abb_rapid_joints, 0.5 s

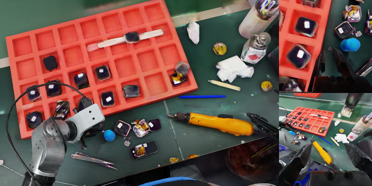R joints 27 -38 -70 -45 34 69 68, 165 -283 197, 75 33 -57, 36 -93 -6, 82. L joints -22 43 -25 -11 7 39 -66, 250 97 12, 12 -55 -82, -97 -23 2, 20. Camera 102 14 716, 29 -8 -96, -26 -97 0
T_ROB_R: MoveAbsJ [27.2,-38.2,-69.8,-45.0,33.8,68.6,68.0], vmax, fine, tool0;
T_ROB_R: g_MoveTo 82.2;
T_ROB_L: MoveAbsJ [-21.7,43.1,-24.6,-11.4,6.5,38.7,-66.1], vmax, fine, tool0;
T_ROB_L: g_MoveTo 20.2;

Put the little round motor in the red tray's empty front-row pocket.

T_ROB_L: MoveAbsJ [-21.3,42.9,-24.8,-11.3,6.3,38.3,-65.7], vmax, fine, tool0;
T_ROB_L: g_MoveTo 0.0;
